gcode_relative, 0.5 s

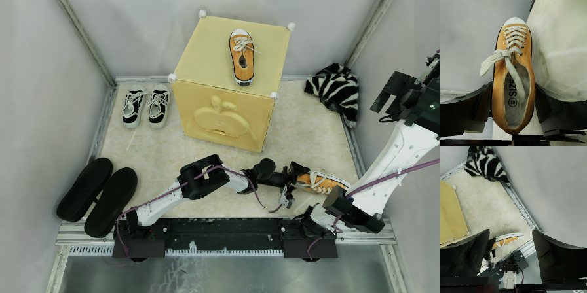R 225 -465 417, 63 -42 -65, -56 -83 0, 85. L 189 -315 56, -14 -99 -8, -34 13 -93, 69. Camera -172 -5 945, 49 2 -87, 0 -100 -2

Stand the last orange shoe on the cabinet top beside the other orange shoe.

T1 G91 G1 X0.0 Y0.0 Z0.0 A0.0 B0.0 C0.0 S85.8
T2 G91 G1 X-0.6 Y-0.4 Z0.2 A-0.2 B0.0 C-0.3 S28.6
